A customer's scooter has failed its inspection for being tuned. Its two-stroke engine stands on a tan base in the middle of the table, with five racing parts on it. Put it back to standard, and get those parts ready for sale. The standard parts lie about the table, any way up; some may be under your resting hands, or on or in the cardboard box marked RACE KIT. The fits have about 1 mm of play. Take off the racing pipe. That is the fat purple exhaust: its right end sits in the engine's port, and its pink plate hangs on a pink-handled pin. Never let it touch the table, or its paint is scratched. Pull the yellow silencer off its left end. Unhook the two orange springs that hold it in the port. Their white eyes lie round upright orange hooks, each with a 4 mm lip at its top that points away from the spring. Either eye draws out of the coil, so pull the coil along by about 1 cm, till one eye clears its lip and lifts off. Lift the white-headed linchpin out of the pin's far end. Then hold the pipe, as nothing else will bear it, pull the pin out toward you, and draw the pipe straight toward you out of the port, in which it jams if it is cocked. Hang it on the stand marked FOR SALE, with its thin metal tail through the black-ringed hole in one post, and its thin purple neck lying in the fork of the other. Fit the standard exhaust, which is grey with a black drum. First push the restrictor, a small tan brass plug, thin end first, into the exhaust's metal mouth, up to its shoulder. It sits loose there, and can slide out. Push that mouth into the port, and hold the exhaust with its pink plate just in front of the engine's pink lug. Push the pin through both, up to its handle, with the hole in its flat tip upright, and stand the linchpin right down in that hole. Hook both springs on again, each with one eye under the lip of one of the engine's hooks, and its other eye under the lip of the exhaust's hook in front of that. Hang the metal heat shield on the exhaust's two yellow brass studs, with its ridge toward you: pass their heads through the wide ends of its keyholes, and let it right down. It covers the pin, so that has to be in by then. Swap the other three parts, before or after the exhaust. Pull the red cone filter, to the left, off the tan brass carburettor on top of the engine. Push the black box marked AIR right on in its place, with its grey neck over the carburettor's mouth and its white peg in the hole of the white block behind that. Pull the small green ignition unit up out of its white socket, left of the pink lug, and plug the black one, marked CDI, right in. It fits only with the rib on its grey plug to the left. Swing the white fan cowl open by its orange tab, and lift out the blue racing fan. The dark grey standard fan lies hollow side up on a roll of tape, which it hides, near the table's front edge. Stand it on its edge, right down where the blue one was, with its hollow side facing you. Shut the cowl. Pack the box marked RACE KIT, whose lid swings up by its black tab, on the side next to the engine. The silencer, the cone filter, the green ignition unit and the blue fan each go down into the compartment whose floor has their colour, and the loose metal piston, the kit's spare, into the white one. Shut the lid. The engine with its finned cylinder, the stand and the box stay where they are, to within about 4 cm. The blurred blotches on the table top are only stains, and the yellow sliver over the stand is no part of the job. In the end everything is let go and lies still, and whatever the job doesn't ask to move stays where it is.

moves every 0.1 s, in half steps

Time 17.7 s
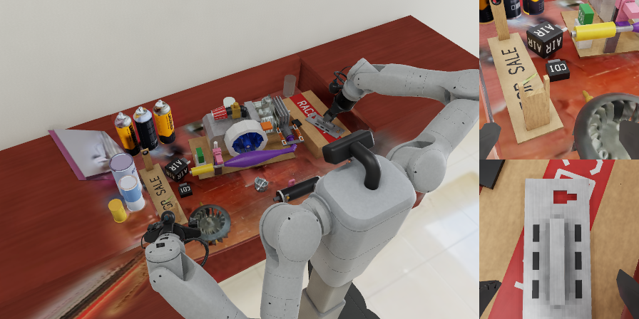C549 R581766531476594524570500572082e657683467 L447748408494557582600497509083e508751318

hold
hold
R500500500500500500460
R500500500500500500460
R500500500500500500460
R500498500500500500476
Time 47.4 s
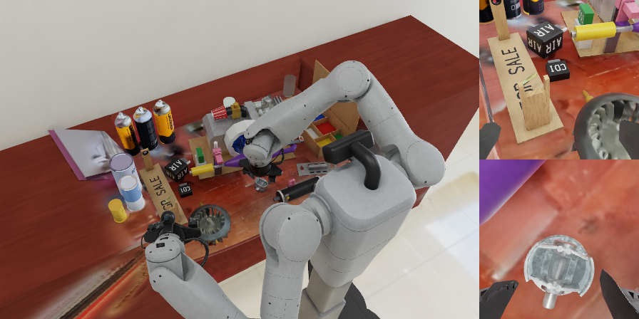C549 R513784468507598519594501466060e571673470 L447748408494557582600497509083e508751318

R504522506
R504522504
R502526506
R504528504
R504518504
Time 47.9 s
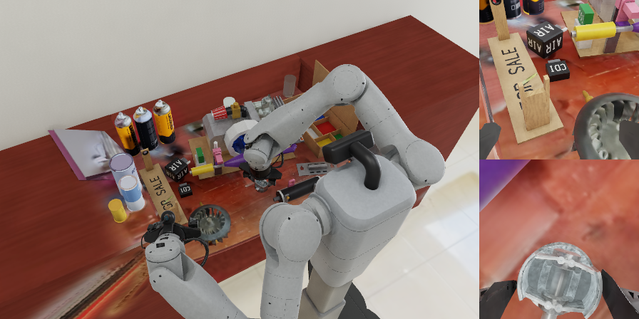C549 R513790470507598520594500466060e570677471 L447748408494557582600497509083e508751318

R502512504
R502506502500500500460
R502504500500500500460
R502502500500500500460
R502500500500500500460
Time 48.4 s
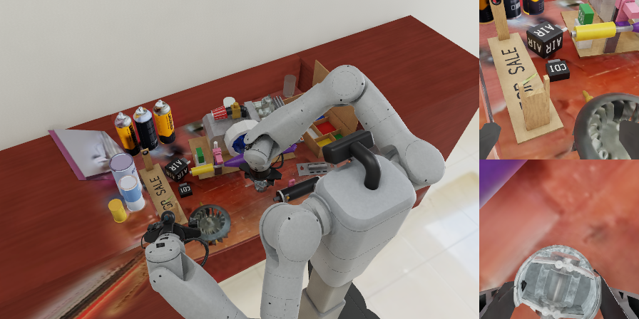C549 R513791470507598520594500466050e570677471 L447748408494557582600497509083e508751318

R502500500500500500460
R502498500
R502494500
R502474500
R500454502
R498448502
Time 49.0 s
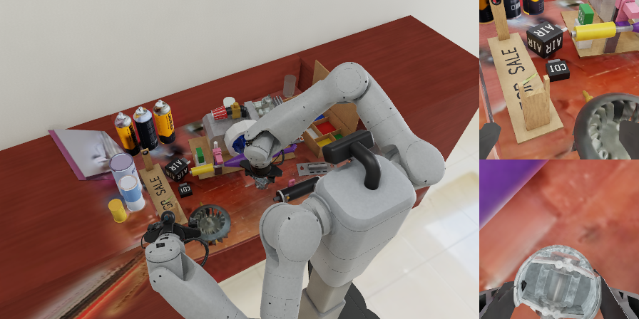C549 R513786470507598520594500466050e571674470 L447748408494557582600497509083e508751318

R498454502
R500438500
R500420502
R496406504
R496402502
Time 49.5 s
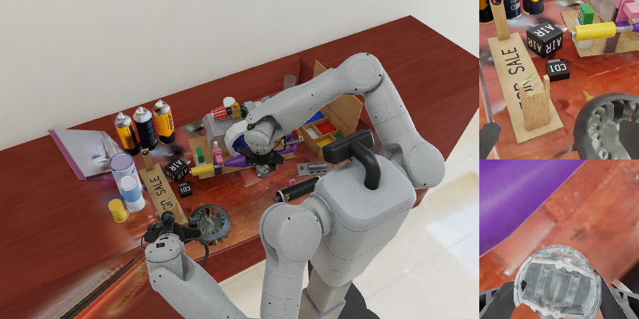C549 R514768470508598519594499466050e576665467 L447748408494557582600497509083e508751318

R496438502
R496478504
hold
hold
R518492533500512498490e514496505
R565478612504538496490e547492519
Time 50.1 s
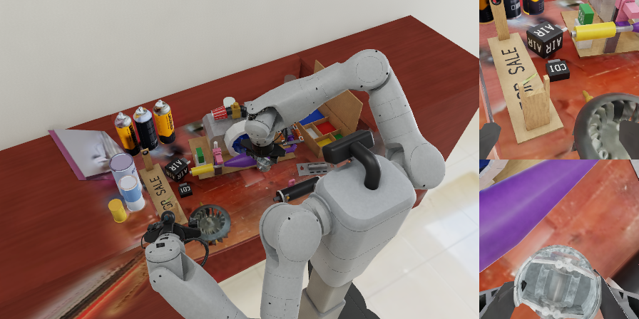C549 R516762475509598519592499460050e581661467 L447748408494557582600497509083e508751318

R626462692506568494490e588488532
R677456713504584492490e610488533
R684466674500578494490e605494525
R634480605500554498490e573498515
R560490540500524500490e532498504
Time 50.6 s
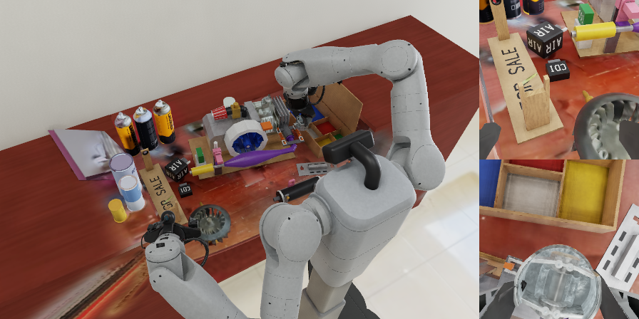C549 R552755514523597511556496417050e602660473 L447748408494557582600497509083e508751318

R512496505
hold
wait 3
R510520527500508502490e503516512
R543574583500524508490e516552539
R587624622499538510490e528584558
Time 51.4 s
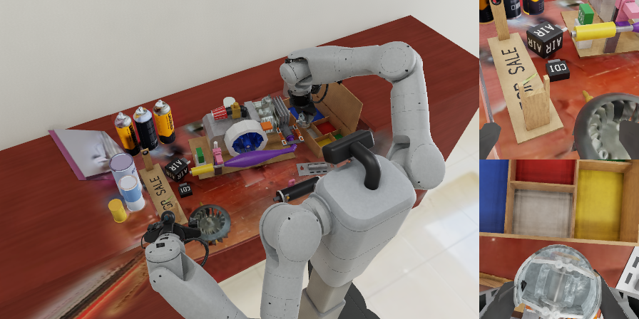C549 R558763525519598510547500412050e604665477 L447748408494557582600497509083e508751318

R596616600498534506490e529576548
R551558543498516502490e515538521
R509512509
hold
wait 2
R496508500
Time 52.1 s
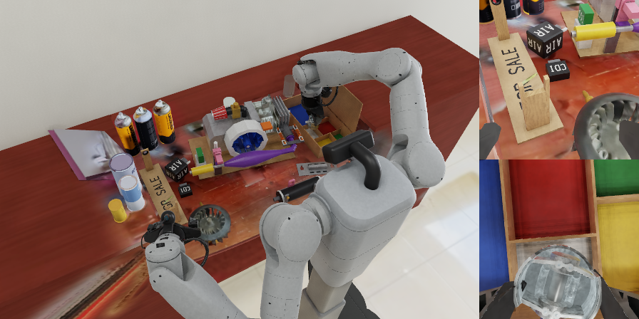C549 R567774534519598507537499407050e607673482 L447748408494557582600497509083e508751318

R498516500
R498522498
R498522498
R498522500
R498522500
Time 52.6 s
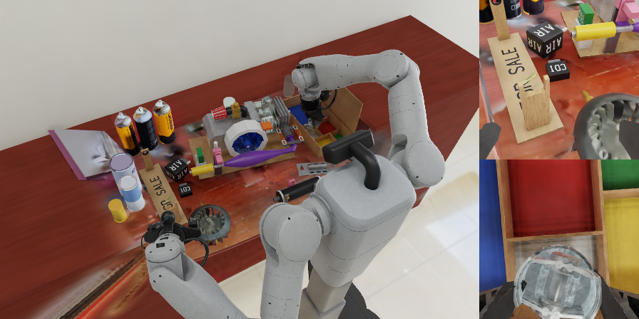C549 R567779534518598507537499407050e606676483 L447748408494557582600497509083e508751318

R500516500
R500516498
R500518500
R500520498
R500516500
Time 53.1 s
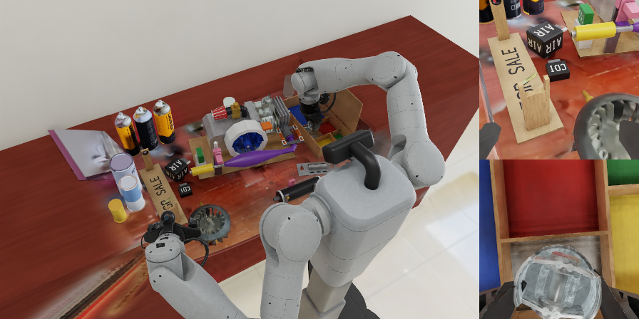C549 R567783534519598507537499407050e605678484 L447748408494557582600497509083e508751318

R500514500
R498514500
R498514498
R500512498
R500512498
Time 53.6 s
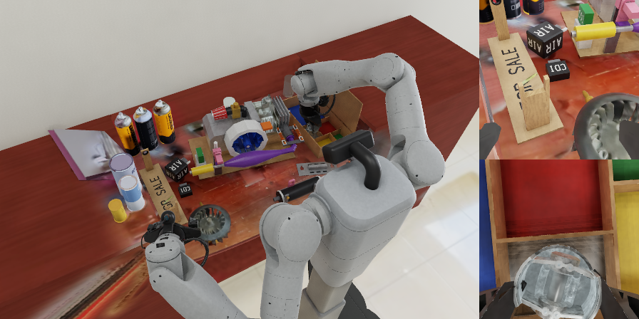C549 R567785534519598507537499407050e605679485 L447748408494557582600497509083e508751318

R500510498
R500510500
R500508500
R500508500
R500508498
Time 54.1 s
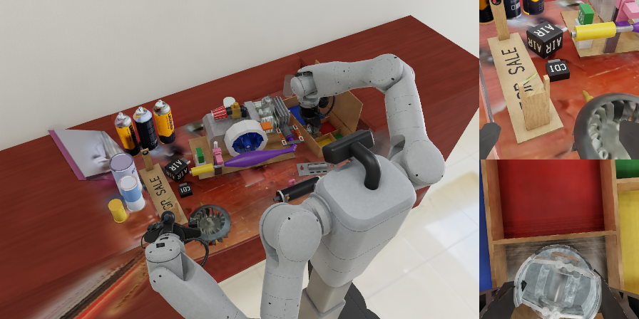C549 R567787534519598507537499407050e605680485 L447748408494557582600497509083e508751318

R500508498
R498508498
R498510498
R500508500
R500508500
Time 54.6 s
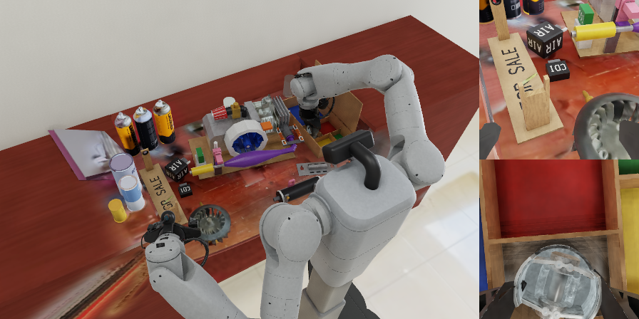C549 R567789534519598507537499407050e604681485 L447748408494557582600497509083e508751318

R500508500
R500508498
R500506500
R500504500
hold
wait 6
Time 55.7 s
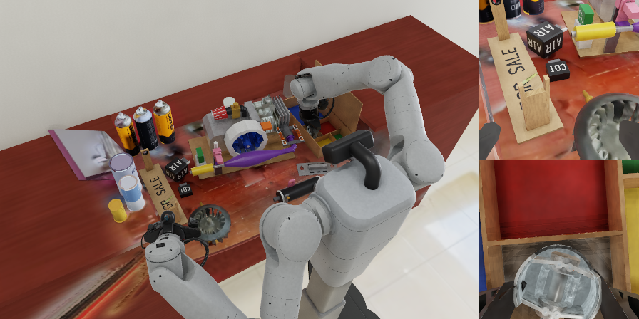C549 R567790534519598507536499407050e604682485 L447748408494557582600497509083e508751318

R500502498500500500514
R500502498500500500508
R500502498500500500506
hold
hold
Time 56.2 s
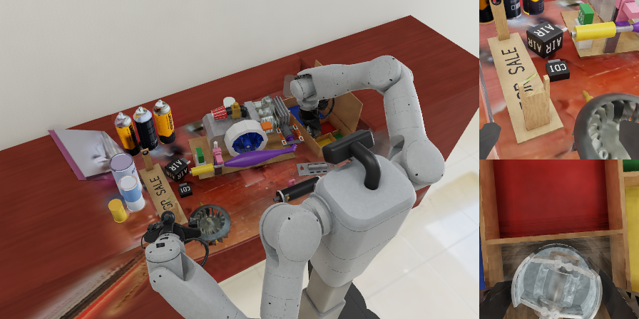C549 R567790534519598507537500407058e604681485 L447748408494557582600497509083e508751318

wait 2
R500466500
R500434500
R500418506
R502426504
R492438496502500502484
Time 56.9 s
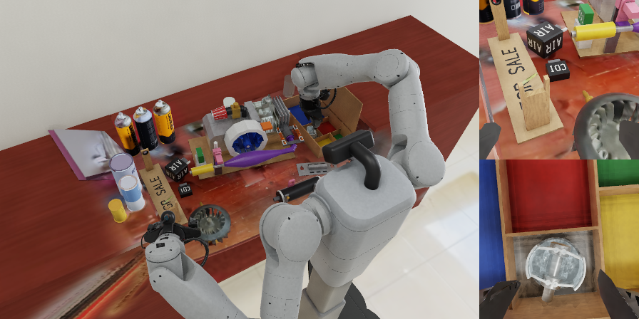C549 R566775533518598507537499407054e606674482 L447748408494557582600497509083e508751318

R481444491504498506484
R459436477503500512491
R444424468503500516500
R436416464503498518500
R438416464503500518500
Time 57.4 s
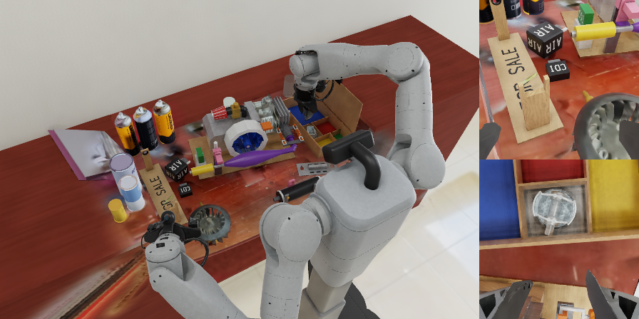C549 R554758526507599509536506407042e610666478 L447748408494557582600497509083e508751318

R465448480503500512500
R490482495
hold
hold
hold
R470492494504494502500e488494497
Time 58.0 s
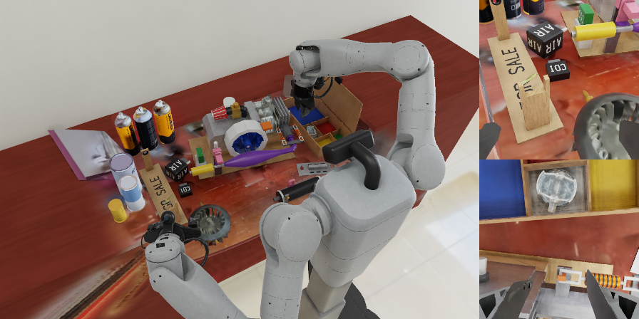C549 R550754524502599510537509407042e610663476 L447748408494557582600497509083e508751318

R392472469511478513500e459484487
R300452423520460525500e426470473
R253442372524450534500e406466460
R260448333520448533500e405468452
R308464330512454527500e417478453
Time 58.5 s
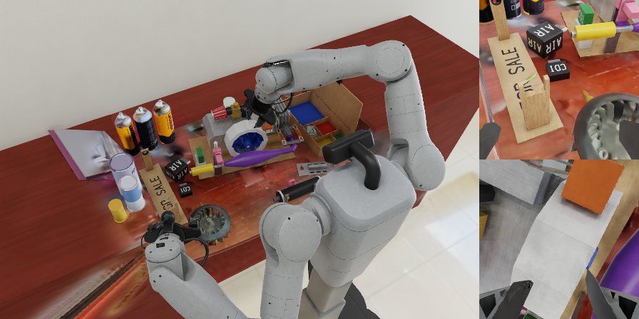C549 R500743497473594522561534428042e593657469 L447748408494557582600497509083e508751318

R385480377507470516500e446488467
R457492449502488506500e479496487
R491498489
R498498500
hold
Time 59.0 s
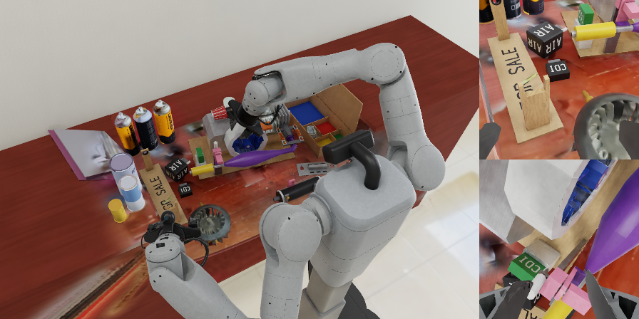C549 R490741486466592521565539435042e587656465 L447748408494557582600497509083e508751318

hold
R494504496e496502500
R475514486496502508500e488510503
R452528473489506515500e477520509
R436542462485508519500e467530512
R425548455483512523500e459540513
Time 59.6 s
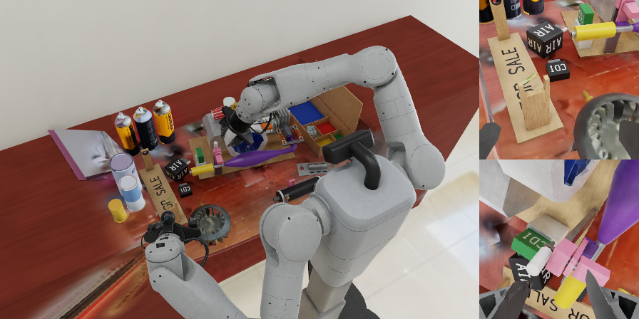C549 R479747481456588516556541428042e582660467 L447748408494557582600497509083e508751318

R425552453483516523500e457546513
R431554456481520521500e455548511
R438556458481524517500e457550509
R452552467485524515500e461548508
R466548470487522511500e470542504
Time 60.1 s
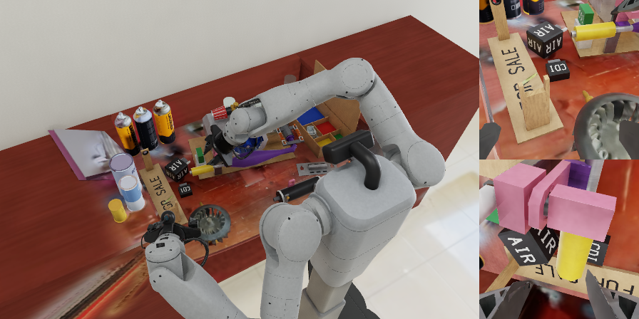C549 R463760472444582514532537413042e572671469 L447748408494557582600497509083e508751318

R477538479490518505500e476532503
R485524485494510502500e484522501
R494508494e494508502
hold
hold
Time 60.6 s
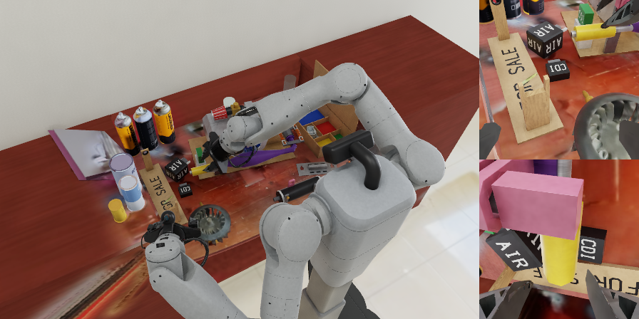C549 R461764470444581515526535410042e569675469 L447748408494557582600497509083e508751318

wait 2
R494510500
R488520503
R484528505
R486530505
R490524503
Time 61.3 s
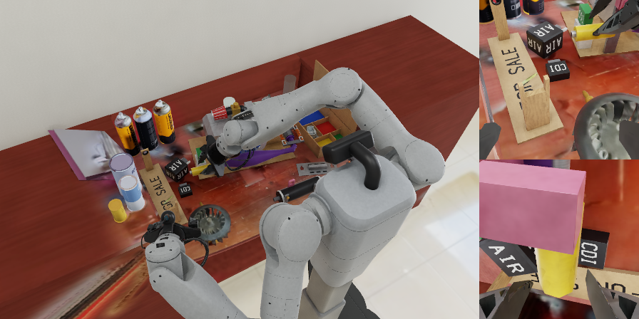C549 R458768470444581515526534410042e566679469 L447748408494557582600497509083e508751318

R488522503
R484522505
R486524505
R492518505
R496510504
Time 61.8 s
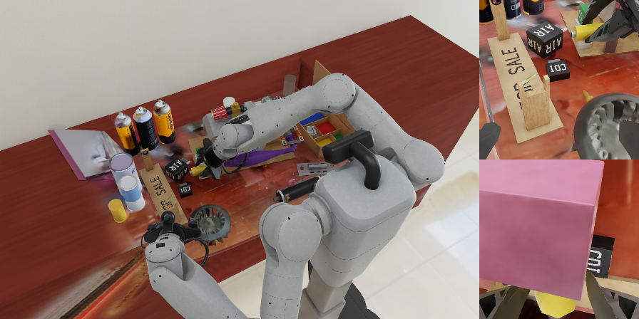C549 R455773471444581515526534410042e563683468 L447748408494557582600497509083e508751318

R498506502500500500460
R498504500500500500460
R500502500500500500470
R500502500500498500470
R500502500500498500470
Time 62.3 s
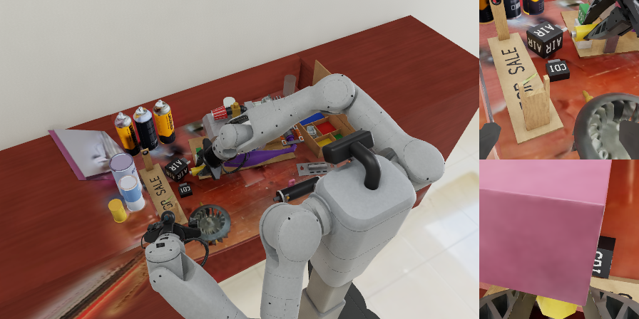C549 R455773471444581515526534410030e562684468 L447748408494557582600497509083e508751318

R488502497
R476502495
R469502488
R474502492
R474490492
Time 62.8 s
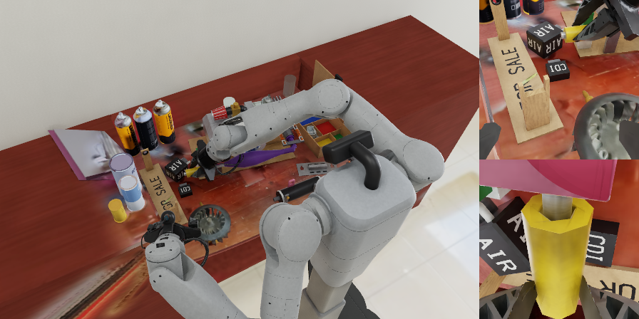C549 R450773470444581514526534410030e559685465 L447748408494557582600497509083e508751318

R472480492
R476464495
R484454499
R492432503
R496418502
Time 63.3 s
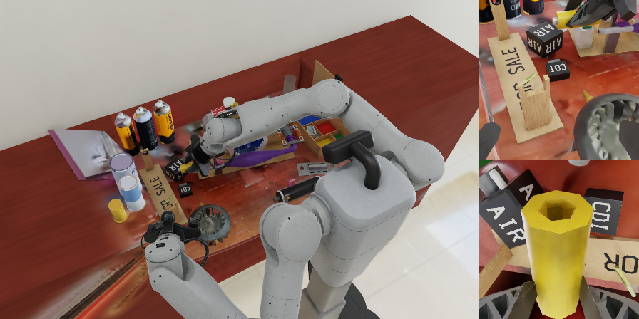C549 R446763468444582514527534410030e557682461 L447748408494557582600497509083e508751318

R496400504
R498392504
R496428504
R498472506
hold
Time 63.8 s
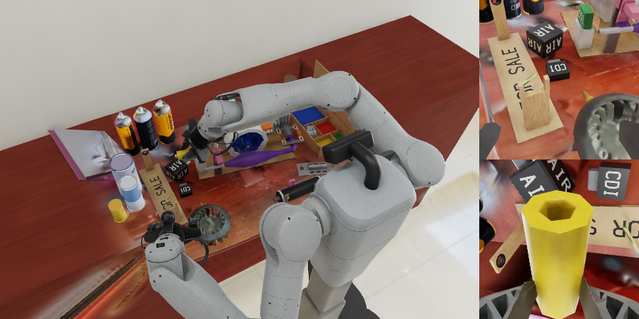C549 R446747468444581514527534410030e561673460 L447748408494557582600497509083e508751318

hold
R500498504
hold
R513496521502500500490e512490507
R554490571510498495490e539466516
R614480631517494487490e577434523
R676472669517494479490e611412519
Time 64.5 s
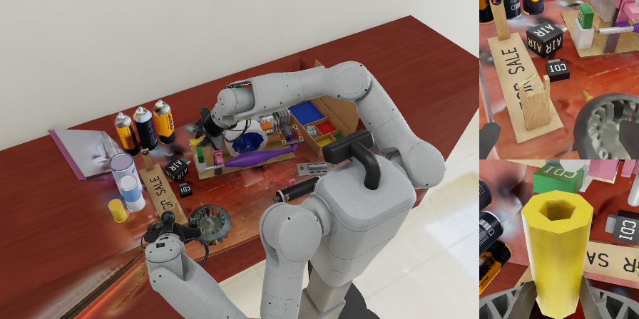C549 R462745485448584517533538413030e571666462 L447748408494557582600497509083e508751318

R732470671512498473490e636404508
R760476634502500472490e647414495
R755484584492502475490e641432485
R712494535485502481490e618454479
R634498508487500489490e573476485
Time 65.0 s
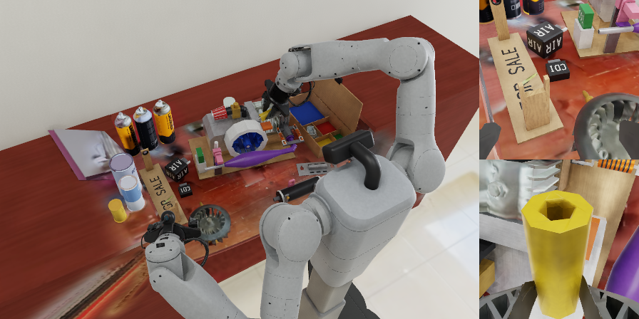C549 R519742508466593512540526412030e602649462 L447748408494557582600497509083e508751318

R554498501494500496490e531490492
R512498501
hold
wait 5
R525514516498500498490e509506509
R593554548493500492490e536522528
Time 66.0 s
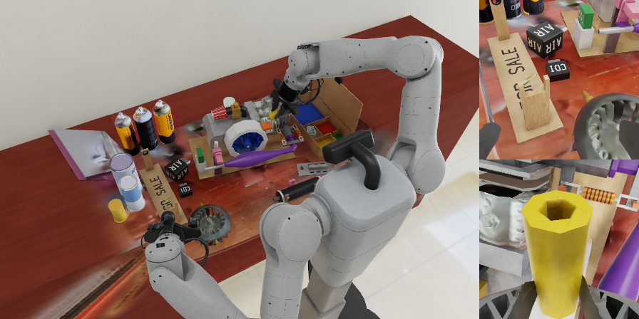C549 R527743511468594510542524412030e607649462 L447748408494557582600497509083e508751318

R676610567483502483490e567544550
R731650552473504478490e583560557
R728650512471502478490e579560547
R661606488477500483490e554544527
R567546486488500493490e521520511
